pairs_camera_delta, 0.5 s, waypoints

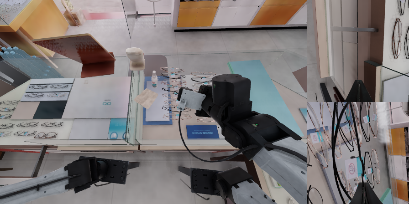R 170 -31 461, -7 -38 92, 14 -92 -37, 2. L -644 369 522, -23 -4 97, -2 -100 -5, 0. Camera 767, -4 -44 -90

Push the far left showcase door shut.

R: position x=+70 y=+0 z=+11 rotation rx=-2.0 ry=+1.3 rz=+1.8 grip=-2 | L: position x=-1 y=-80 z=+50 rotation rx=+11.7 ry=+3.9 rz=+0.8 grip=+1
